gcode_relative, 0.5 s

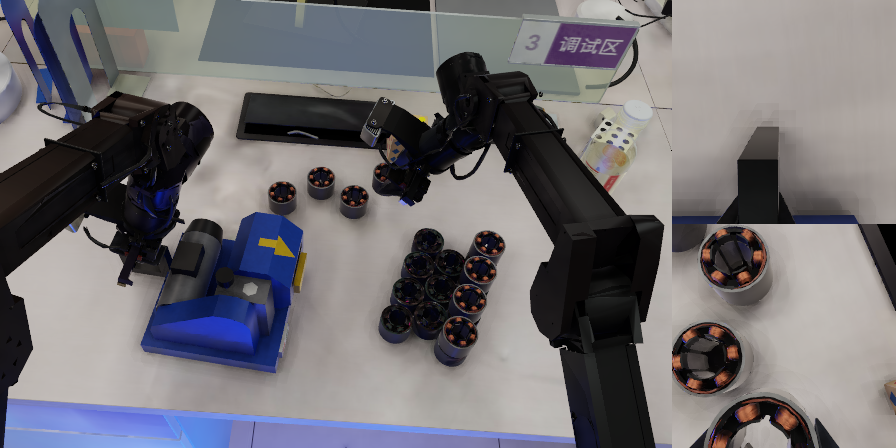R 551 -127 54, 19 50 -84, 92 -40 -3, 43. L 421 213 60, 6 32 -95, 98 -18 0, 14. Camera 3 -2 715, 58 -5 -82, -3 -100 4

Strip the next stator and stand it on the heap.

T1 G91 G1 X-107.9 Y37.0 Z9.9 A0.0 B0.3 C7.5 S27.6
T2 G91 G1 X0.6 Y0.0 Z0.0 A0.0 B0.0 C0.0 S0.0
